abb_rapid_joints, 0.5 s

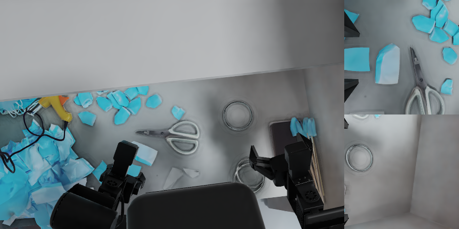R joints 58 -10 -4 -141 -5 28 4, 250 -242 164, 79 10 -60, 15 -99 4, 107. L joints 30 17 -22 -135 4 77 3, 213 132 54, 34 -16 -93, -45 -89 -1, 62. Camera 152 18 1208, 18 -2 -98, -11 -99 0
T_ROB_R: MoveAbsJ [58.3,-10.0,-4.2,-141.1,-4.7,27.9,4.0], vmax, fine, tool0;
T_ROB_R: g_MoveTo 106.6;
T_ROB_L: MoveAbsJ [29.6,17.3,-21.8,-134.6,4.0,77.3,2.6], vmax, fine, tool0;
T_ROB_L: g_MoveTo 61.5;

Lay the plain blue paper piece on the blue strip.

T_ROB_L: MoveAbsJ [27.1,16.6,-23.0,-124.5,3.7,69.9,2.3], vmax, fine, tool0;
T_ROB_L: g_MoveTo 58.2;
